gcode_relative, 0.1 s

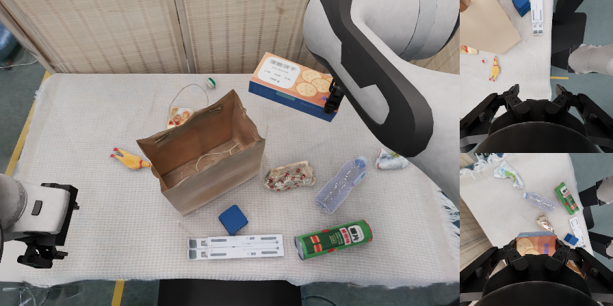R 585 -227 343, -9 -1 -100, -92 37 8, 78. L 280 320 291, -4 -1 -100, -100 -2 4, 85. Camera 216 -14 871, 39 2 -92, 4 -100 -1

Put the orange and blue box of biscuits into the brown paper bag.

T1 G91 G1 X-4.9 Y27.1 Z-0.4 A-0.1 B-0.4 C6.2 S37.5
